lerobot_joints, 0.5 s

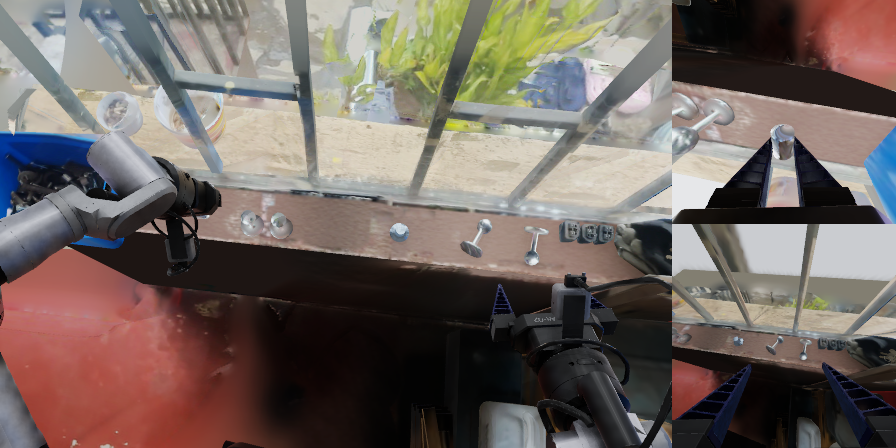R joints -17 -47 -27 -132 -60 90 -82, 436 -317 191, 78 21 -59, 28 -96 2, 103. L joints -93 66 -96 -80 -77 -57 41, 484 259 17, 11 -8 -99, -26 96 -11, 30. Camera 240 -55 1071, 25 6 -97, 22 -97 0
{"right_j1.pos": -17.1, "right_j2.pos": -47.4, "right_j3.pos": -27.2, "right_j4.pos": -132.5, "right_j5.pos": -59.6, "right_j6.pos": 90.4, "right_j7.pos": -82.3, "right_grip.pos": 100, "left_j1.pos": -92.7, "left_j2.pos": 66.2, "left_j3.pos": -96.3, "left_j4.pos": -79.5, "left_j5.pos": -76.5, "left_j6.pos": -57.2, "left_j7.pos": 41.2, "left_grip.pos": 29}

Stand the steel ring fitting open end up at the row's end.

{"right_j1.pos": -17.1, "right_j2.pos": -47.4, "right_j3.pos": -27.2, "right_j4.pos": -132.5, "right_j5.pos": -59.6, "right_j6.pos": 90.4, "right_j7.pos": -82.3, "right_grip.pos": 100, "left_j1.pos": -95.8, "left_j2.pos": 80.9, "left_j3.pos": -91.9, "left_j4.pos": -94.6, "left_j5.pos": -74.1, "left_j6.pos": -53.7, "left_j7.pos": 47.2, "left_grip.pos": 0}
